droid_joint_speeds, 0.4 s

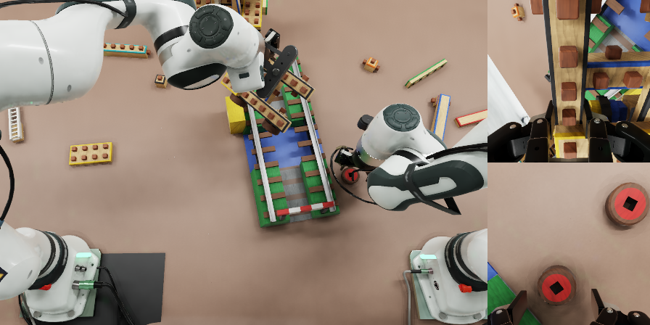R joints 17 -4 28 -167 5 163 67, 247 -295 45, 1 -2 -100, -46 -89 1, 75. L joints -36 13 -17 -113 28 154 58, 457 -32 281, 42 -31 -85, -63 57 -52, 32. Camera -93 19 1035, 35 1 -94, 0 -100 -1

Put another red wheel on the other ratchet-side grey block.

[-0.01, 0.00, 0.01, 0.00, 0.01, 0.00, -0.01, 0.15, -0.07, 0.05, 0.00, 0.11, 0.17, -0.13, 0.25, 1.00]
